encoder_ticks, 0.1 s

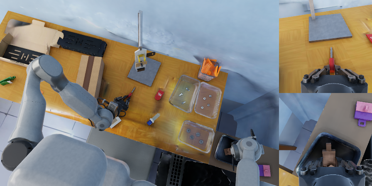R joints 12 -10 -67 94 156 -20 58, 310 -637 55, 10 -19 -98, -90 -44 0, 33. L joints 159 72 -74 -112 -110 -28 -64, 432 -2 10, 71 -19 -68, -25 -97 0, 14. Camera 123 -169 1282, 26 9 -96, 31 -95 0
2180,1937,1291,3120,3821,1820,2705,33,3851,2863,1207,778,791,1733,1319,14

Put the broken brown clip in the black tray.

2182,1935,1293,3123,3823,1820,2708,54,3850,2865,1205,775,788,1730,1312,26
